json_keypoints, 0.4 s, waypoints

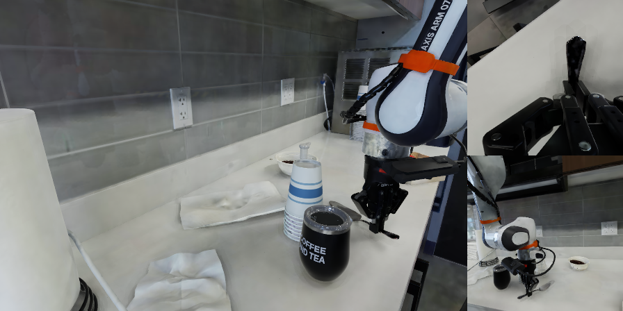R 315 -38 25, -5 2 -100, 37 93 0, 10. Camera 86 534 373, 76 -58 -31, -61 -79 -2
{"arm": {"points": [320.6, -39.9, 145.0, 309.2, -52.0, 25.2, 320.4, -23.9, 25.2]}}

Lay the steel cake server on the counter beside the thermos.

{"arm": {"points": [323.5, -40.0, 144.8, 314.0, -47.6, 25.0, 321.5, -28.8, 24.9]}}
